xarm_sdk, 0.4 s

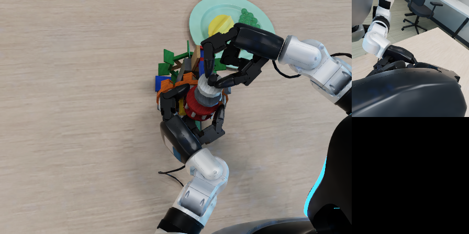R 296 38 248, -63 64 -45, 57 77 29, 14, tips -31 75 131, -33 95 124, -59 42 53. L 296 37 177, 80 -55 26, 57 82 -4, 61, tips 29 47 120, 30 118 123, 54 44 49. Camera 6 210 728, 41 -20 -89, -6 -98 19
right.set_servo_cartesian([296.1, 37.7, 248.1, 146.9, -57.5, 172.3])
right.set_gripper_position(128)
right.move_thumb(-31.4, 74.8, 131.3)
right.move_index(-33.0, 95.1, 124.2)
right.move_middle(-59.2, 42.2, 53.2)
left.set_servo_cartesian([296.5, 36.9, 177.4, -9.1, 74.6, -43.9])
left.set_gripper_position(550)
left.move_thumb(28.9, 47.4, 119.7)
left.move_index(30.4, 118.1, 122.9)
left.move_middle(54.4, 44.3, 48.7)

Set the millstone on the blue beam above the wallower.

right.set_servo_cartesian([295.5, 36.1, 242.1, 149.9, -57.9, 172.2])
right.set_gripper_position(0)
right.move_thumb(-31.7, 74.8, 131.3)
right.move_index(-32.8, 94.4, 124.0)
left.set_servo_cartesian([296.4, 36.7, 177.5, -8.9, 74.6, -43.7])
left.set_gripper_position(161)
left.move_thumb(28.9, 47.8, 119.6)
